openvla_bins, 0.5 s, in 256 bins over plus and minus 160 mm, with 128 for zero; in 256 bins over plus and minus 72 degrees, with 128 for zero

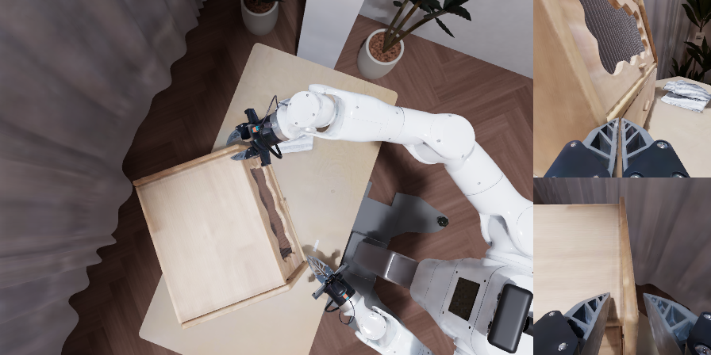R -85 -75 876, -75 32 58, -32 -94 10, 35. L 143 261 1060, -66 -69 28, 74 -67 7, 0. Camera 1249, 0 -11 -99

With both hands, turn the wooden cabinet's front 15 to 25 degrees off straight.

128 128 129 127 129 127 0 120 128 128 128 128 129 0
